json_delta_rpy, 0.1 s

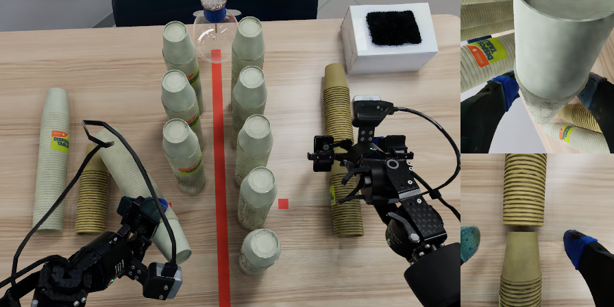R 383 -235 68, 57 -2 -82, -4 -100 0, 77. L 252 93 147, 56 -44 -70, -56 41 -72, 51. Camera 131 -12 818, 31 -2 -95, -5 -100 0

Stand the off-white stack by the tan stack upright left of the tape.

{"right": {"grip": 0.82}, "left": {"position": {"x": 0.5, "y": -4.4, "z": 8.4}, "rotation": {"roll": -5.1, "pitch": 2.2, "yaw": 4.4}, "grip": 0.42}}
